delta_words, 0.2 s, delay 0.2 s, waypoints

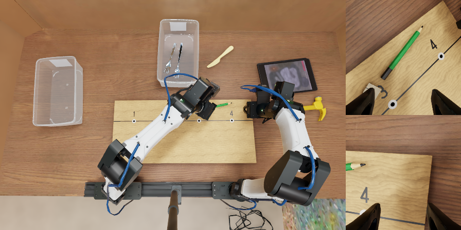R 322 846 199, -18 96 23, 98 16 8, 49. L 126 791 199, 50 85 17, 72 -30 -62, 58. Camera 919, -2 98 20, 100 2 0

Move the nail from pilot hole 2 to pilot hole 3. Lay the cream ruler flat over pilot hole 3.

R left 140 up 10 tipaway 12 ccw 50 tipleft 11 open 1 L left 110 near 30 tipnear 23 ccw 52 tipleft 4 close 1
